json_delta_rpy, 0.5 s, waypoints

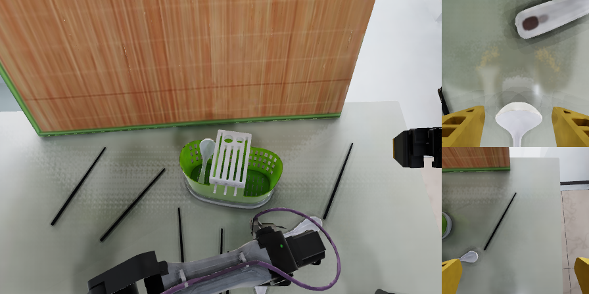R 275 -358 315, 49 -2 -87, -1 -100 1, 93. L 110 -70 29, 0 -1 -100, -7 -100 1, 55. Camera 32 22 849, 44 -2 -90, -5 -100 -1

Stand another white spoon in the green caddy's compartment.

{"right": {"position": {"x": -0.1, "y": 0.0, "z": 0.0}}, "left": {"position": {"x": -1.4, "y": 1.0, "z": -8.6}, "rotation": {"roll": -0.2, "pitch": -0.4, "yaw": -1.5}, "grip": 0.60}}
